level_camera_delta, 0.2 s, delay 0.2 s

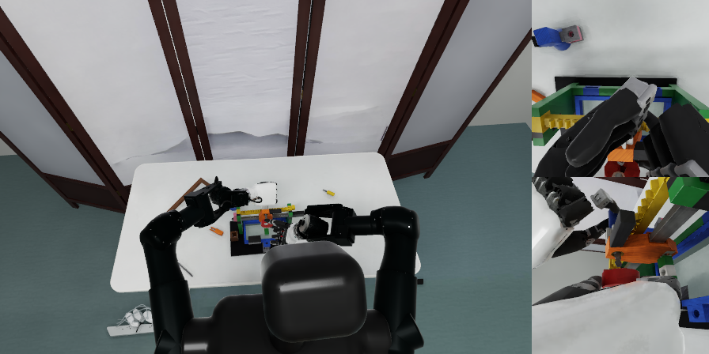R -1 1033 515, -78 19 60, 25 97 1, 42, tips -18 134 188, -13 186 188, -25 143 149, -46 148 144, -68 151 138. L -14 1028 605, -7 98 18, 99 6 10, 15, tips 45 121 189, 45 178 194, 49 130 149, 69 134 140, 89 138 129. Camera 1182, -1 82 57, 100 1 0

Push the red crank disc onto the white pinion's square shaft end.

R496496501501499501458 L500500500500500500485t500500500i500500500m500500500
